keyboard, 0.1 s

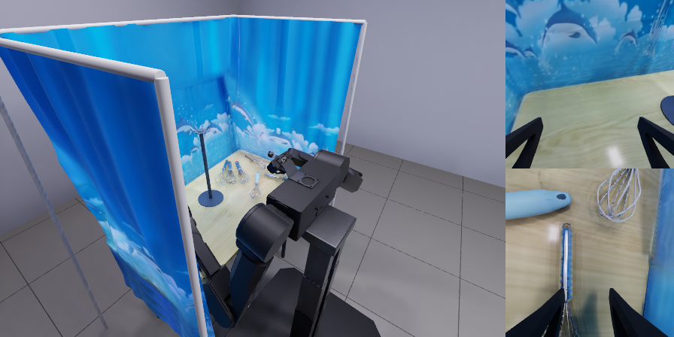R 147 812 1174, -31 84 45, 40 -31 86, 44. L -349 707 719, -64 30 71, 74 -1 67, 99. Base. Camera 871, 0 56 83, 100 0 0

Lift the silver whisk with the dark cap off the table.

R> a2 s3 k1 j1
